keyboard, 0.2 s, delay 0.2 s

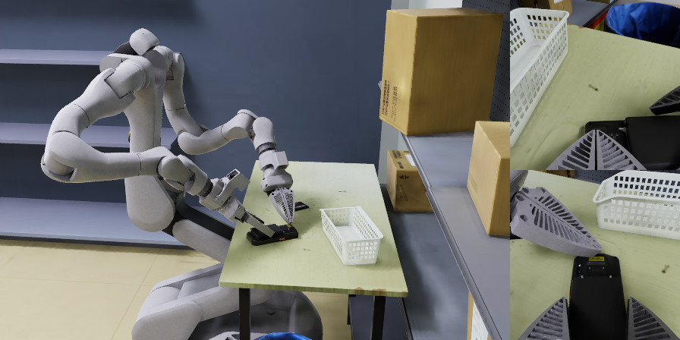R 29 773 1600, 70 65 29, 39 0 -92, 64. L 108 766 1643, 26 66 -70, -94 0 -35, 0. Camera 813, 0 34 94, 100 0 0

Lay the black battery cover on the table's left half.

R> a13 r10 w1 l1 x11
